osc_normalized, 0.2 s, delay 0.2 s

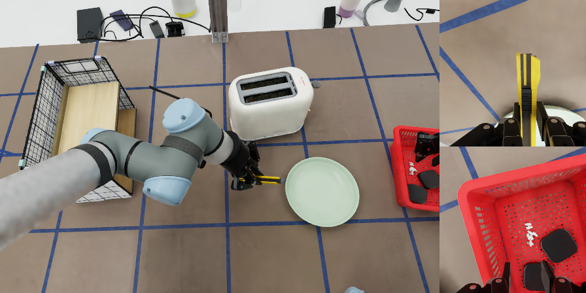R 442 -513 105, 0 1 -100, -36 -93 0, 36. L 415 -85 85, -16 -48 -87, 95 -31 0, 20. Camera 173 -23 799, 43 4 -90, -2 -100 -6

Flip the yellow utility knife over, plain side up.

[0.000, 0.000, 0.000, 0.000, 0.000, 0.000, 0.18, 0.000, 0.000, 0.000, 0.000, 0.000, 0.000, 1.00]
